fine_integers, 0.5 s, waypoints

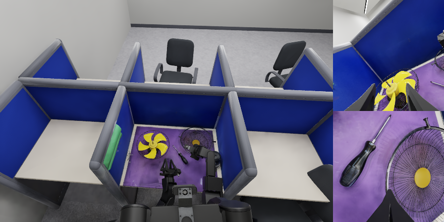R 506 -141 95, 46 24 -85, 83 -45 32, 0. L 381 47 230, 99 0 15, 9 -81 -58, 43. Camera -106 77 1304, 65 -3 -76, -4 -100 0
50594,-14111,9466,25017,16119,8337,0,38144,4730,22963,-17075,5494,-19770,4339

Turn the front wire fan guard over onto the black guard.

50167,-14738,8569,25071,16053,8047,0,38135,4732,22946,-17082,5494,-19768,4382
